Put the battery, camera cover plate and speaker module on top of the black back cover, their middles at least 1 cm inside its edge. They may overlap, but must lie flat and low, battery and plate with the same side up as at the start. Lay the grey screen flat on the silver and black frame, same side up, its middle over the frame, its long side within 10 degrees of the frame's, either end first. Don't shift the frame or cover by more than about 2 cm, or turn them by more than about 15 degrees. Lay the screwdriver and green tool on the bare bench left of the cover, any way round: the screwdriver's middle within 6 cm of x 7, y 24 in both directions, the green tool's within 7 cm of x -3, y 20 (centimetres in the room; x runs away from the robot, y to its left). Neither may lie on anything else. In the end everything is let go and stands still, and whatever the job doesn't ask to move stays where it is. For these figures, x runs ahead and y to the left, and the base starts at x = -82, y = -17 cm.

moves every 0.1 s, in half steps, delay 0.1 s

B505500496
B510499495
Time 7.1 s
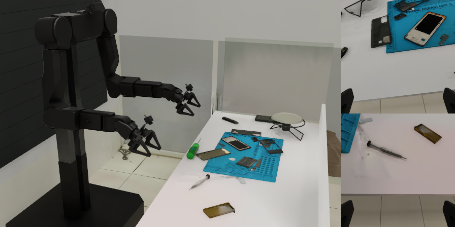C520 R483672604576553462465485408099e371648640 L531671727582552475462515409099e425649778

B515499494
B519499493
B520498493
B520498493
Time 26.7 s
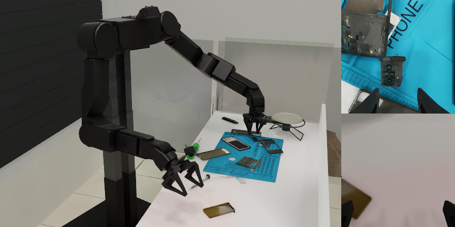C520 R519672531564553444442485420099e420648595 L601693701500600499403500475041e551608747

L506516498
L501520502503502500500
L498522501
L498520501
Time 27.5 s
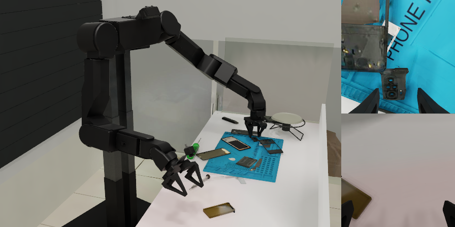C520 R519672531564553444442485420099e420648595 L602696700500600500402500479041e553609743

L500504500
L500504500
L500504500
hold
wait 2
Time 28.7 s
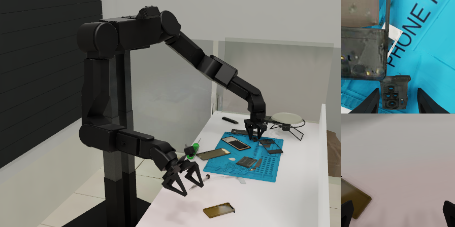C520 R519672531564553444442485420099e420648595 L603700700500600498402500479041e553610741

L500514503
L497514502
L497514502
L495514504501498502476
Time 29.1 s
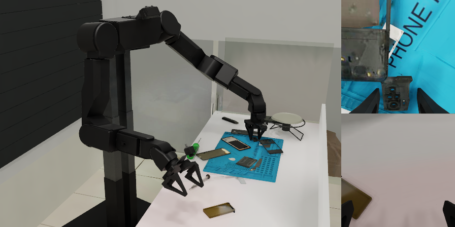C520 R519672531564553444442485420099e420648595 L603700700500600498402500480041e554610740

L495514504501498502476
L492514503501498502486
L491512504502498503487
L489512505502500503487
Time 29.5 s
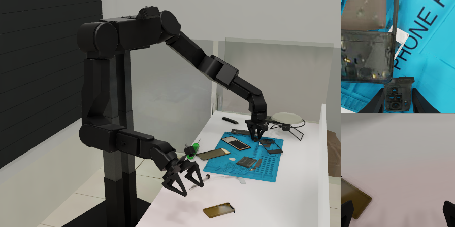C520 R519672532564553444442485420099e420648595 L604700699501600497402500479030e554610740

L490512503501500502487
L487502507
L481492509
L474470519501496502490
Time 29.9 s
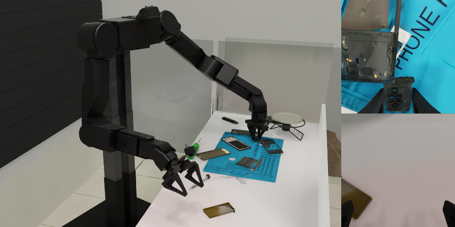C520 R519672531564553444442485420099e420648595 L604700700501600498402501478030e554609741

L470450527501492502490
L481450539500482497490
L493458535498472494490
L483478535498468497490
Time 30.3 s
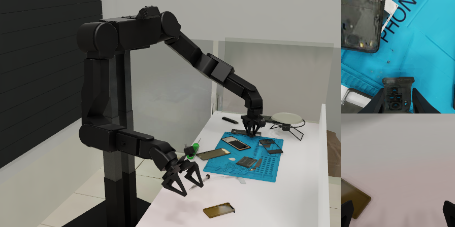C520 R518672531564553444442485420099e419648595 L598695705499600500406499465030e549609748

L479486533499468498490
L483484535500468497490
L488480534499468496490
L486482535499468496490
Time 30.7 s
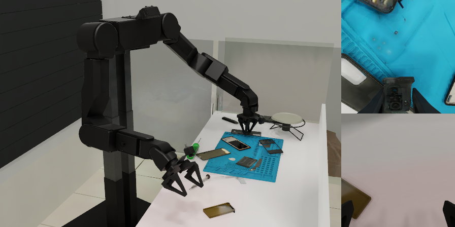C520 R518672531564553444442485420099e419648595 L594695711499600500419499441030e543609755

L486482535499468498490
L486482532499468498490
L489480533499466496490
L486482532499466498490
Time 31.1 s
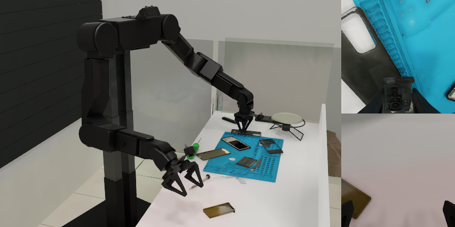C520 R518672531564553444442485420099e419648595 L590695718499600500438500421030e536610761

L485482531499468498490
L487482527499468496490
L483484525498468497490
L490486507496484498490
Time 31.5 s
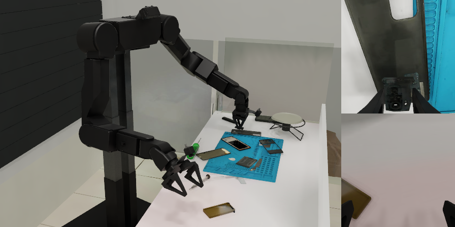C520 R518672531564553444442485420099e420648595 L587694726500600502462502408030e531610765

L493498500496490498490
L493506498496488498490
L490510500497488500490
L490510503497490500490
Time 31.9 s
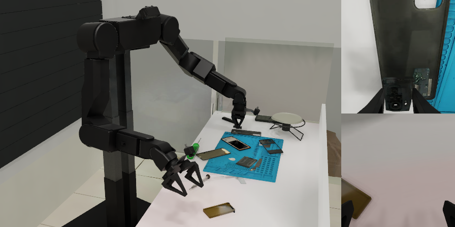C520 R519672531564553444442485420099e420648595 L586695728500600501472501404030e528611766

L497504502497492500490
L498504501
L500506497
L500512500
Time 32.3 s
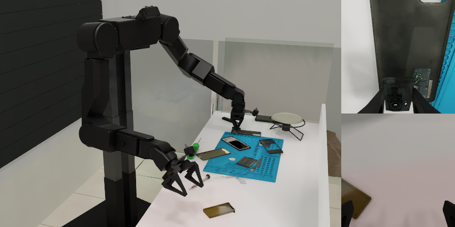C520 R519672531564553444442485420099e420648595 L584697728501600501476501403030e527613766

L501512502
L503504500
L507498500
L508496497
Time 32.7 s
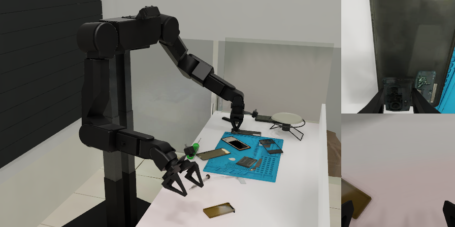C520 R519672531564553444442485420099e420648595 L584699729500600500477500403030e526614765

L506496498
L506494498
L506494498
L506494498
L506496498
L504496499
L504496499
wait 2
L502498499500500500514
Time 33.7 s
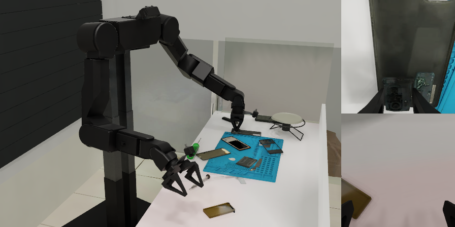C520 R519672531564553444442485420099e420648595 L584699729500600500477500403030e526614765

L500500500500500500511
L500500500500500500508
hold
hold
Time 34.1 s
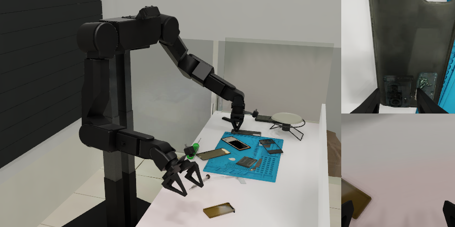C520 R519672531564553444442485420099e420648595 L585699728501600500477500403040e526614765

hold
L500490500
L500478500
L499460488500510500500
L501442474500520497500
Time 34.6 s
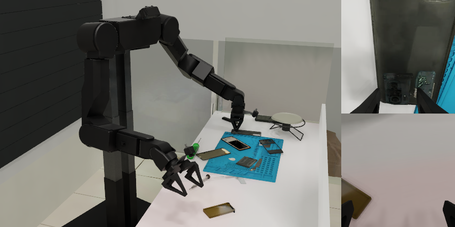C520 R519672531564553444442485420099e420648595 L584697728499600500477500403040e527613765

L500458456500530497538
L497480438499538498538
L493496429500540500525
L497494425499540498506
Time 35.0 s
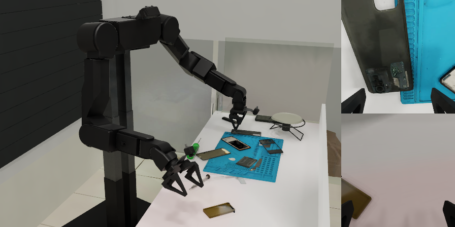C520 R519672531564553444442485420099e420648595 L584691720500600500458500409074e530610766

L495496425497540500500
L493498429498540501500
L492500424498540501500
L490504421497538500500
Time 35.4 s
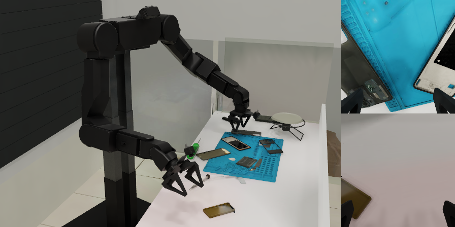C520 R519672531564553444442485420099e420648595 L584690707500600500434500425077e535611761

L488504422498538501500
L487506425498538501500e536504461
L493504426498538501500e537502459
L493502433501540502500
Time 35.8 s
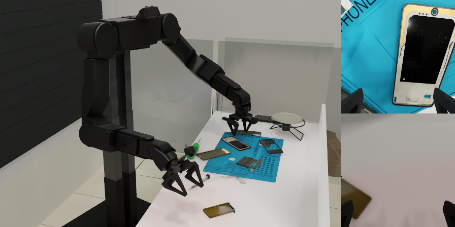C520 R519672531564553444442485420099e420648595 L582689692500600499415500447077e541612754

L493506433500536500500
L492512434501536502500
L491512433501536502500
L496508434501536502500
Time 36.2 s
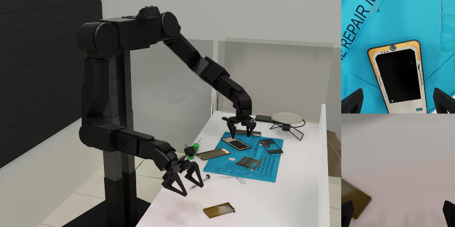C520 R519672531564553444442485420099e420648595 L581689679500600498404500473077e547614745

L496506434501536502500
L497508435501534502500
L495510435501536502500e532498439
L495510435502536499500e532496435
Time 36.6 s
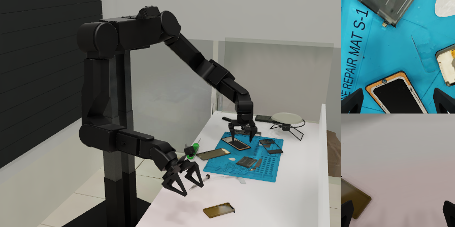C520 R519672531564553444442485420099e420648595 L580689666500600498400500500077e553615735

L497508435502536499500
L493508433501536502500
L495508432501536502500
L498506432501536502500
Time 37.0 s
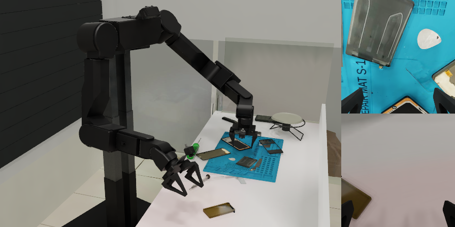C520 R519672531564553444442485420099e420648595 L579689653500600498404500528077e558613722

L498506437503534500500
L498508442503530500500
L496508461503520500500
L499518471503512500500
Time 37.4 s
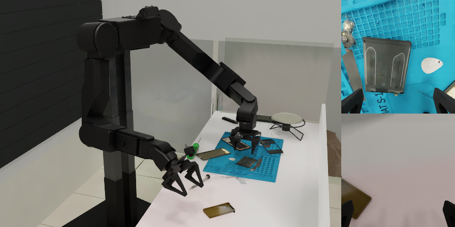C520 R519672531564553444442485420099e420648595 L579689641499600498414500551077e562612709

L500524480503512500500
L496524481503510500500
L496520481500510500500
L497516485501508502500
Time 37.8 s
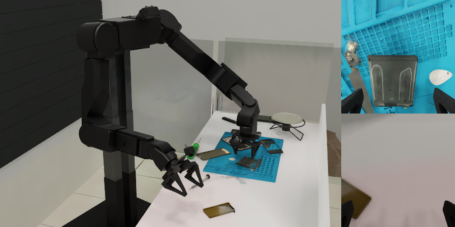C520 R518672531564553444442485420099e420648595 L578692636500600498419501558077e563612702

L500512493
L501512494
L499516498
L497520500
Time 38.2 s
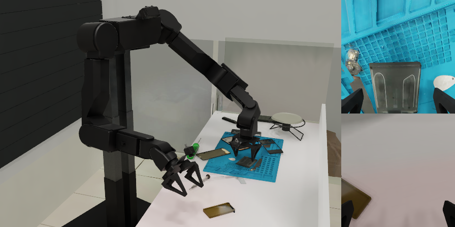C520 R518672531564553444442485420099e420648595 L579694635499600498420500560077e563611699

L496520498
L496514498
L496510498
L496506498
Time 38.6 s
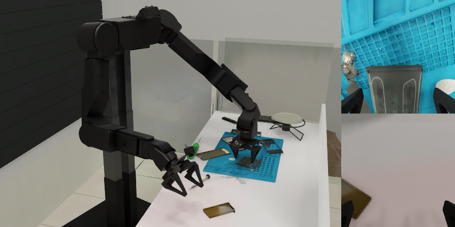C520 R518672531564553444442485420099e420648595 L579696635499600499420500560077e563612698

L496506498
L495506496
L496506498
L496504498
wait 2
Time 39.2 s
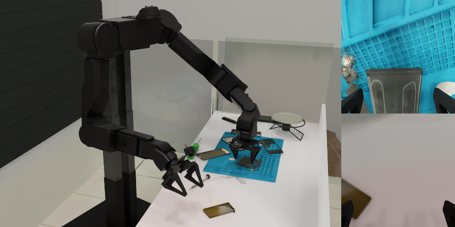C520 R518672531564553444442485420099e420648595 L578697635499600499420500560077e562612697

hold
L501512502
L504520502502496499500
L502522503
L498520501
L500516503
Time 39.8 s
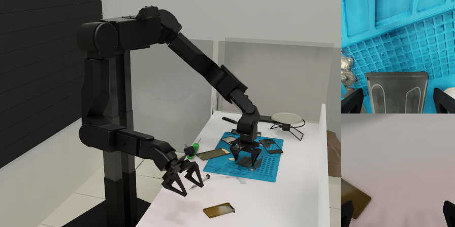C520 R518672531564553444442485420099e420648595 L579700635500600499419500559077e562612696

L500512503
L500512503
L499514506
L499514506502498499472
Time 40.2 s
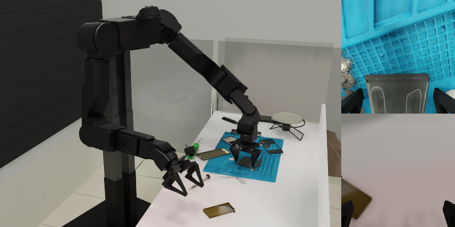C520 R519672532564553444442485420099e420648595 L579700634499600499419500559077e562612695

L499512506502498499472
L498508504500498500483
L496508508500498500487
L495508506500498500487
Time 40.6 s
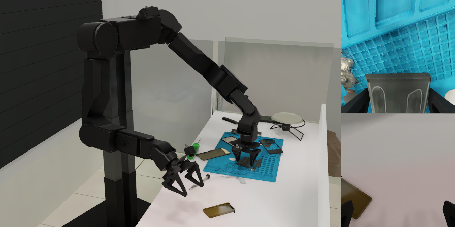C520 R519672532564553444442485420099e420648595 L579700634500600499419500559063e562612695

L495508506501498502487
L495496506
L495486506
L495462511498502501490
L499440513497504500490
L516444535496514498490
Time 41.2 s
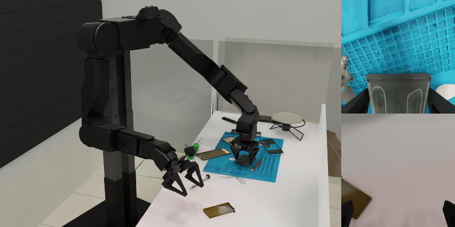C520 R519672531564553444442485420099e420648595 L578697636499600502419498559063e562612697

L520462555494522499490
L525478571498524497490
L527484574499526496490
L521486569499526498490
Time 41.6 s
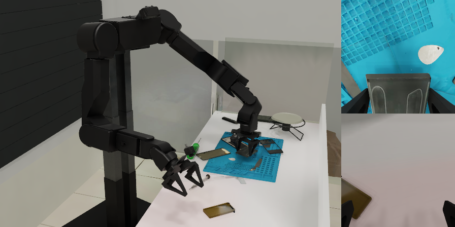C520 R519672531564553444442485420099e420648595 L580692646498600500429499570063e565608707

L519484567499526498490
L521484569498526497490
L520486572499526498490
L516488573500526497490
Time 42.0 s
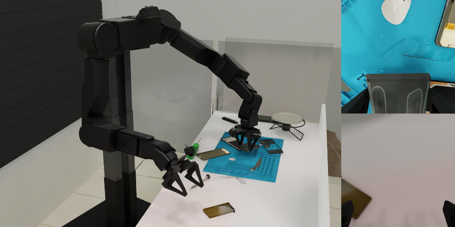C520 R519672531564553444442485420099e420648595 L584692660498600500443499582063e567601716

L516486570500526497490
L513486569500528500490
L516486573500526500490
L514488574499524498490
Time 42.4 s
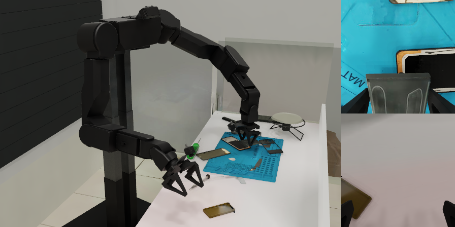C520 R519672531564553444442485420099e420648595 L587692673499600500459500591063e569593723

L511490576500526500490
L509492577501526502490
L511490573500524500490
L511490573500524500490
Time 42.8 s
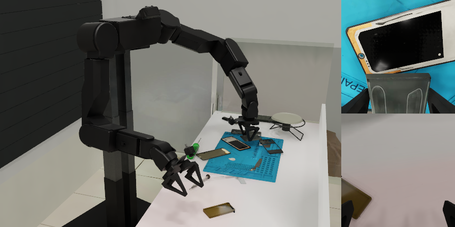C520 R519672531564553444442485420099e420648595 L591692687500600500477500597063e570586730

L509490577500524500490
L511492576502522499490
L509492577501522502490
L511492576501522502490
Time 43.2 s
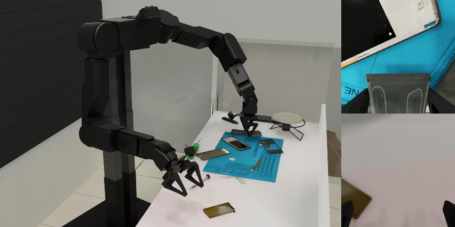C520 R519672531564553444442485420099e420648595 L593691700500600499496501600063e569581736

L518490583502520499490
L520492582502520499490
L523494582503516498490
L520494565503508498490e487492529
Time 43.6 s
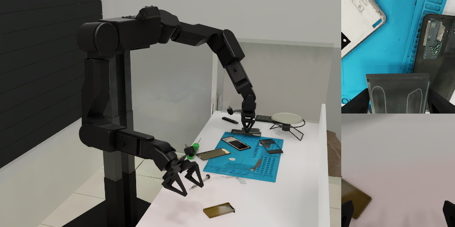C520 R519672531564553444442485420099e420648595 L595691711498600498516502599063e567578741

L515506548503504498490
L507518537
L506520535502502499490
L504518526
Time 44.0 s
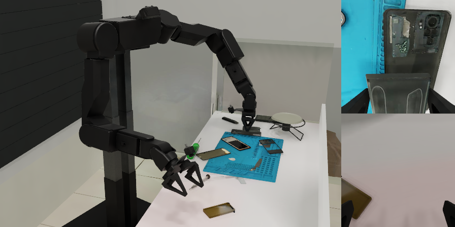C520 R519672531564553444442485420099e420648595 L597693719499600499521501598063e566579743

L504516519502502499490
L500512510
L501512504
L498514504
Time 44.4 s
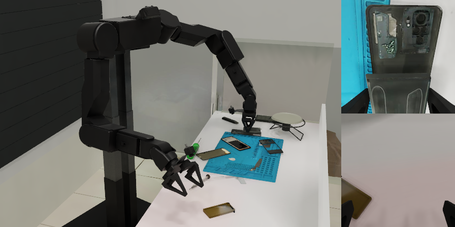C520 R519672531564553444442485420099e420648595 L598695721500600499523501597063e566580743

L498518504
L497518502
L500510503
L499504506
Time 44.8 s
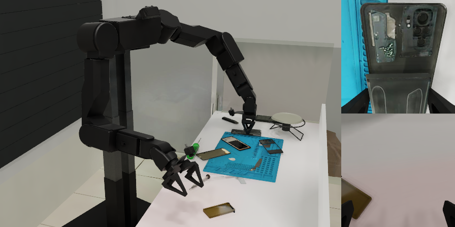C520 R519672531564553444442485420099e420648595 L598698721500600499523501597063e566582742

L498502504
L498502504
L498502504
L498500504
hold
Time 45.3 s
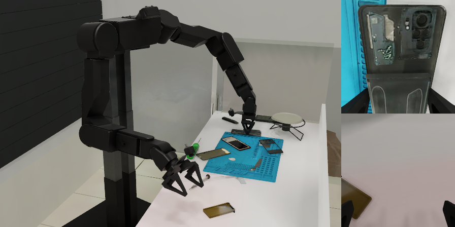C520 R519672531564553444442485420099e420648595 L598698721500600499523501597063e566583742

hold
hold
L500500503500500500514
L498502501500500500511
L500502500500500500509
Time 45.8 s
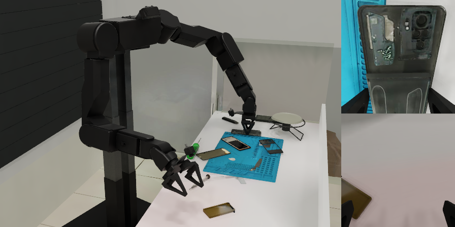C520 R519672531564553444442485420099e420648595 L598698721500600499523501597068e566583742

L498500501
hold
hold
L499488498
L500478500
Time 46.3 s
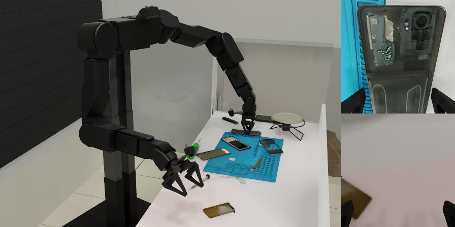C520 R519672531564553444442485420099e420648595 L598698722500600500523500597073e566582742

L500452500
L499430488497498500500
L482440461497494500512
L465460441496490501512
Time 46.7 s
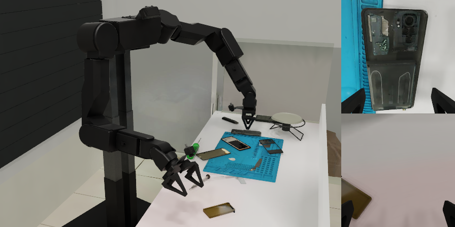C520 R519672531564553444442485420099e420648595 L598690724501600503519497598075e565577746

L446482418492490503507
L449488413493488500500
L452494416493488500500
L447498410491490501500
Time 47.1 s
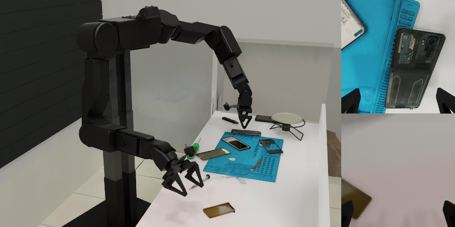C520 R519672531564553444442485420099e420648595 L590687716501600504506496600084e565575747

L442500411492492503500
L440502418495490504500
L443500418495490504500
L442500416495490504500
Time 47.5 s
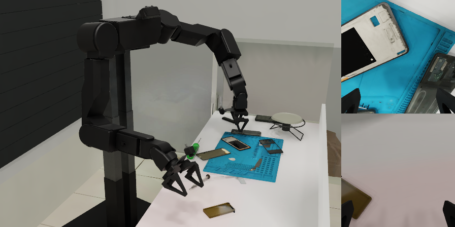C520 R519672531564553444442485420099e420648595 L582687704501600503493497600084e566579744

L443498418494488502500
L444498420494490502500
L445498421494490502500
L445498421494488502500e490556483
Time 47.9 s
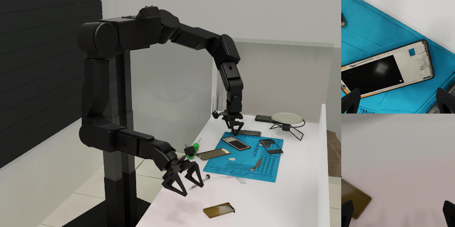C520 R519672531564553444442485420099e420648595 L572687692501600503481497598084e566585740

L445500421494488502500e487560482
L442500421492486503500
L449496423494488502500
L450496425494488502500
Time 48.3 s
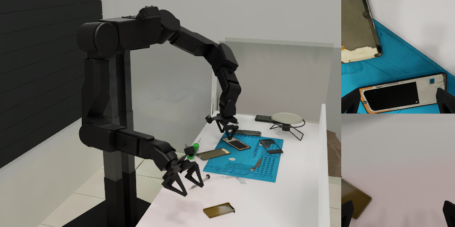C520 R519672531564553444442485420099e420648595 L563687680501600503469498595084e564596737

L450498428494486502500
L451502432497486502500
L454508437498486501500
L459510441496486501500
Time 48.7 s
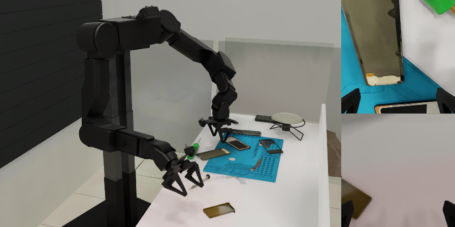C520 R519672531564553444442485420099e420648595 L553686668500600501460499592084e561605732

L473512460498490501500
L486522481
L495530486
L493534490500498500500
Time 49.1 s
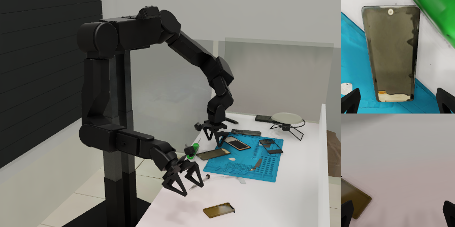C520 R519672531564553444442485420099e420648595 L548689661500600500455500589084e560610727

L491528491
L494522492
L495516494501498502500
L495516494
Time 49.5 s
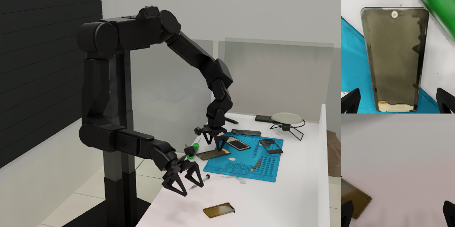C520 R519672531564553444442485420099e420648595 L548693660500600499453501588084e558612726

L494520495
L494522495
L492520496
L495514496
